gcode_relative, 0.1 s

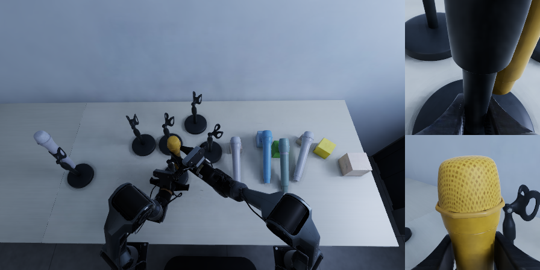R 354 132 212, 61 79 -8, 78 -61 -12, 36. L 327 159 42, 86 -16 -49, -17 -98 2, 16. Camera 4 1 967, 48 4 -87, 2 -100 -3

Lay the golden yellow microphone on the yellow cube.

T1 G91 G1 X0.4 Y-0.7 Z2.2 A-1.2 B0.8 C0.0 S0.0
T2 G91 G1 X-0.2 Y-0.8 Z0.2 A-0.1 B0.0 C0.1 S0.0
